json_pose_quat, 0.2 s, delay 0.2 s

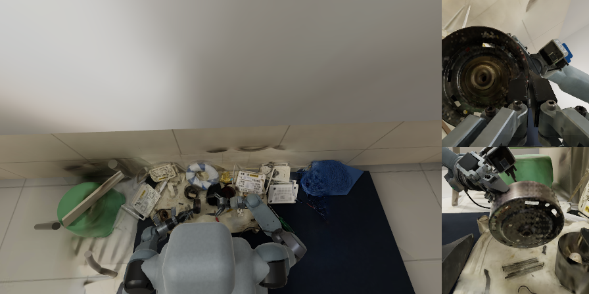R 319 34 185, 0 99 -17, 100 0 1, 101. L 298 84 212, 47 -88 5, -49 -21 84, 4. Camera 32 -42 1548, 45 -3 -89, -4 -100 1
{"right": {"position": [0.319, 0.034, 0.185], "rotation": [0.455, -0.539, -0.543, -0.457], "gripper": 0.101}, "left": {"position": [0.298, 0.084, 0.212], "rotation": [0.628, 0.688, -0.028, 0.364], "gripper": 0.004}}

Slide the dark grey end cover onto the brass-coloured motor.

{"right": {"position": [0.319, 0.033, 0.183], "rotation": [0.454, -0.542, -0.542, -0.455]}, "left": {"position": [0.297, 0.086, 0.213], "rotation": [0.628, 0.687, -0.027, 0.365], "gripper": 0.000}}
